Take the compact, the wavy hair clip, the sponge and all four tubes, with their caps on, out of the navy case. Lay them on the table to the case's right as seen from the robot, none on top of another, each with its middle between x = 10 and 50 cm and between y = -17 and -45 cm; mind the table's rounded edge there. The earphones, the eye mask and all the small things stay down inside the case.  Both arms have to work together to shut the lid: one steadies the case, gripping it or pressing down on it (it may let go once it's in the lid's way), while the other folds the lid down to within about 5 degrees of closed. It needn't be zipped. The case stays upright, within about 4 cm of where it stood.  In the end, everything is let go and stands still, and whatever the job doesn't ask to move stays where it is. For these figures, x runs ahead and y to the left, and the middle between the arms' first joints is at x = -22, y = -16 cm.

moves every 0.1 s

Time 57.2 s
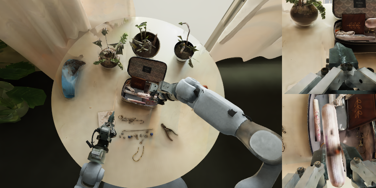C579 R515819311452587507518502598022e604709247 L470817293525530592596502473000e422788137

R530496505501496500490e511491492
R541497509502498499490
R527497508
R525496506501498501490
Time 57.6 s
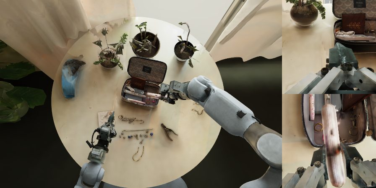C579 R527820311451587504512502599022e610707243 L470817293525530592596502473000e422788137

R530496504501496501490
R541497508501498500490
R527497507
R526500508501499500490
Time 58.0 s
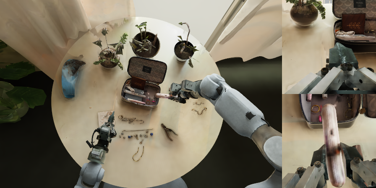C579 R539820312451587502508502600022e614707240 L470817293525530592596502473000e422788137

R530503505501497500490
R538507506501498499490e515512491
R525505505e512511493
R511509505501500502490
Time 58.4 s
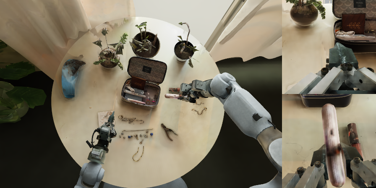C579 R550823313452587501505502600022e618711238 L470817293525530592596502473000e422788137

R507514504
R510517503
R509514504501500500490
R507510504
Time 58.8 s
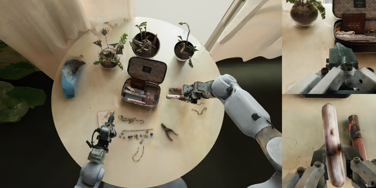C579 R552829313451587500504502600022e618714239 L470817293525530592596502473000e422788137

R505507503
R503506503
R502506504
R501506504
